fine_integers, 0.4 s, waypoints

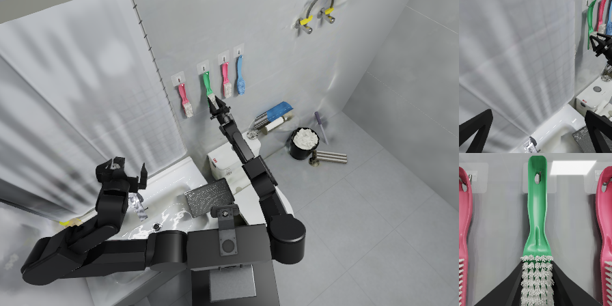R 686 17 498, 74 41 53, 48 -87 0, 29. L 265 308 680, 93 0 -36, -11 -96 -28, 99. Camera -119 -8 1383, 49 -3 -87, -10 -100 -2
68629,1680,49836,-12967,-3409,-23467,2898,26461,30782,68022,-24307,3705,-16730,9904

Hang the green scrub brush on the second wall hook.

69182,1813,49259,-13042,-3326,-23501,1582,26461,30782,68022,-24307,3705,-16730,9904
